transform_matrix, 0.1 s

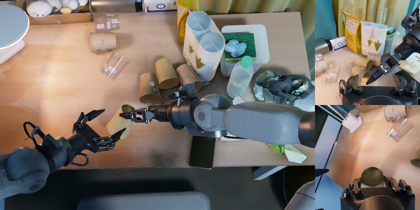R 460 20 148, 21 75 -62, 35 -65 -67, 55. L 416 56 239, 56 -64 -52, -70 -70 11, 82. Camera 111 -51 1336, 30 -1 -95, -4 -100 0
right matrix: 0.913 0.351 0.210 0.460 0.078 -0.653 0.753 0.020 0.401 -0.671 -0.624 0.148; gripper: 0.055
left matrix: 0.436 -0.703 0.562 0.416 -0.309 -0.704 -0.640 0.056 0.845 0.105 -0.524 0.239; gripper: 0.082

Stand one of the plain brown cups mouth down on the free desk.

right matrix: 0.894 0.384 0.231 0.452 0.104 -0.678 0.728 0.024 0.436 -0.626 -0.646 0.133; gripper: 0.049
left matrix: 0.500 -0.681 0.536 0.423 -0.286 -0.714 -0.640 0.065 0.818 0.166 -0.551 0.239; gripper: 0.089
